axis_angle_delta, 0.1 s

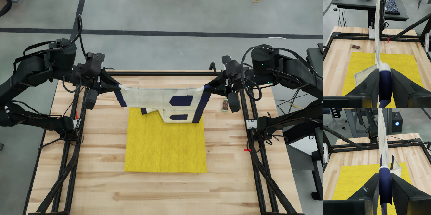R 38 -137 435, -1 90 -43, 100 -2 -7, 12. L 45 164 437, -5 -89 -46, -100 2 7, 12. Camera -306 15 1041, 41 0 -91, 0 -100 0

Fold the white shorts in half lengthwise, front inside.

right position: -1.1 -0.1 -0.9; rotation: 0.01 0.95 -0.32 1.2; gripper: 0.0
left position: -1.1 -0.1 -0.9; rotation: -0.03 1.00 -0.03 1.4; gripper: 0.0
